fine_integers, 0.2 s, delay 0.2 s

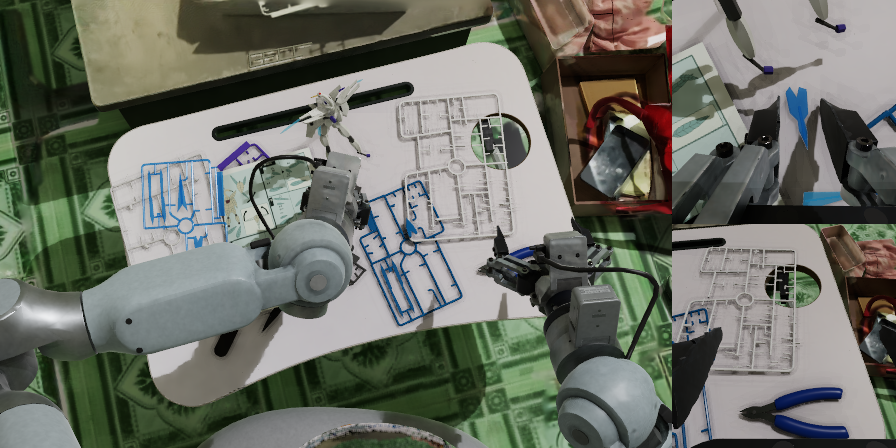R 413 -209 137, 79 12 -60, 16 -99 2, 92. L 486 37 11, 56 -10 -82, -17 -99 1, 25. Camera 124 25 1207, 25 2 -97, 7 -100 0
41319,-20879,13750,-27455,-2379,-13801,9220,48619,3663,1124,29378,-2444,9152,2452

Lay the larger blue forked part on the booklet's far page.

41319,-20879,13750,-27455,-2378,-13801,9220,48617,3664,896,29380,-2448,9166,772
